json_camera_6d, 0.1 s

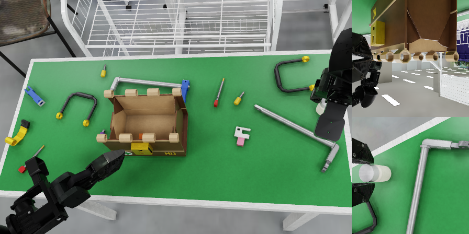R 389 -40 845, 26 19 95, -90 -30 31, 31. L -129 89 782, 81 -58 11, -16 -39 -91, 0. Camera 915, -16 -41 -90
{"right": {"position": [0.389, -0.040, 0.845], "rotation": [-0.342, 0.935, -0.090, -0.902, -0.300, 0.309], "gripper": 0.031}, "left": {"position": [-0.129, 0.089, 0.782], "rotation": [-0.568, -0.715, 0.409, -0.157, -0.394, -0.906], "gripper": 0.000}}

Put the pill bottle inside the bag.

{"right": {"position": [0.369, -0.055, 0.811], "rotation": [-0.324, 0.943, -0.078, -0.909, -0.288, 0.301], "gripper": 0.000}, "left": {"position": [-0.129, 0.089, 0.782], "rotation": [-0.569, -0.714, 0.408, -0.156, -0.393, -0.906], "gripper": 0.000}}
